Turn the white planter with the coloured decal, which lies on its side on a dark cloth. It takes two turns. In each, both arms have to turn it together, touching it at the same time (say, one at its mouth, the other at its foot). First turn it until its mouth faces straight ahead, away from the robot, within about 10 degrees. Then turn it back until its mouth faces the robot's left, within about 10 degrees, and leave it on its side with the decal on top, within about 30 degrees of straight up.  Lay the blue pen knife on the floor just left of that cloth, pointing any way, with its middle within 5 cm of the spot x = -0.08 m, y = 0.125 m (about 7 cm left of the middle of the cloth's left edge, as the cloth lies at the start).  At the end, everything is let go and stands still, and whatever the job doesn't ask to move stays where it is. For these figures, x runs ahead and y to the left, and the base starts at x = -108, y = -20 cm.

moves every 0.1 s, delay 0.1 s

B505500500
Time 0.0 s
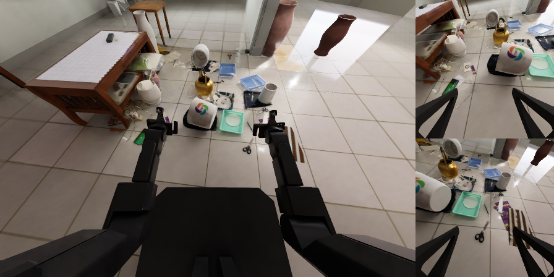C560 R581630350513554583599485494099e582606232 L444629354495553585599512498099e435606236

B510501500
B515502500
B519502500
B520503500
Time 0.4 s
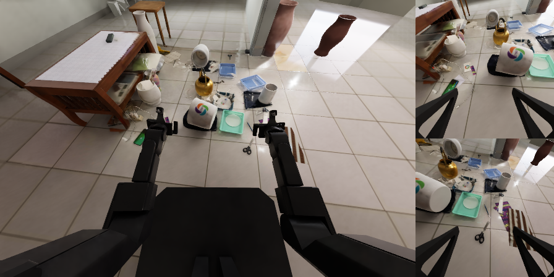C560 R581630351513554583599485494099e582606233 L444629355495553585599512498099e435606237

B521503500
B520504500
B520504500
B520504500
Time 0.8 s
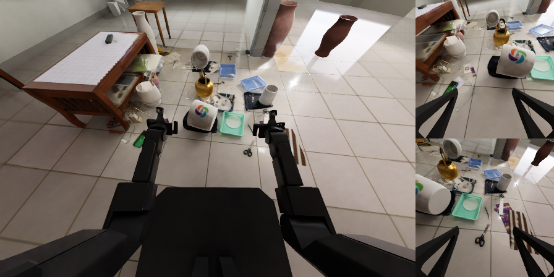C559 R575633354514554583599485494099e576609237 L438632359495553585599512498099e429609241

B521504500
B521503500
B521503500
B521503500
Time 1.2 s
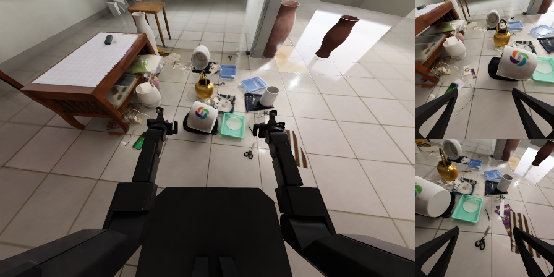C560 R581632349513554583599485495099e583607231 L445630352494553585599512499099e437607234

B520504500
B520504500
B520504500
B520504500
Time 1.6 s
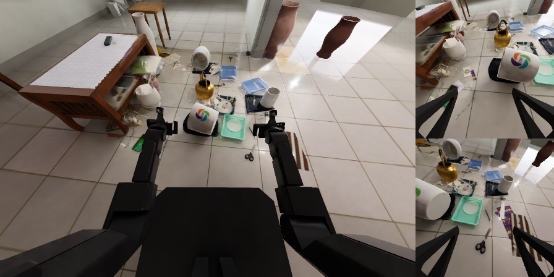C560 R577632350513554583599485494099e578607233 L440630354495553585599512499099e432607236

B521503500
B521503500
B521503500
B520504500
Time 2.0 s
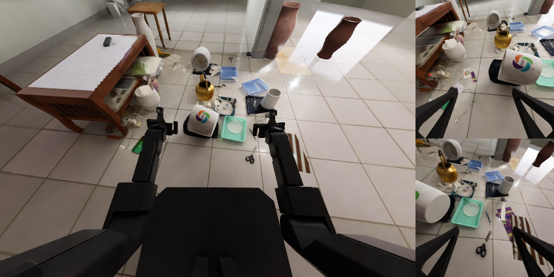C560 R580632349513554583599485494099e581608231 L444631353495553585599512498099e435608235

B520504500
B520504500
B520504500
B521503500
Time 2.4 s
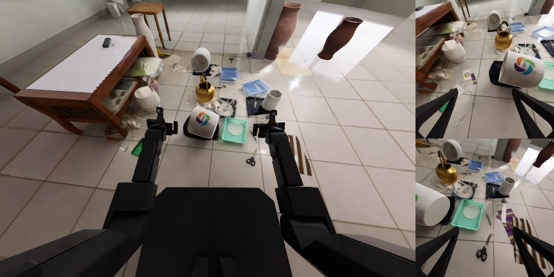C560 R579634351513554583599485494099e580610234 L442633355495553585599512499099e434610237

B521503500
B521503500
B520504500
B520504500
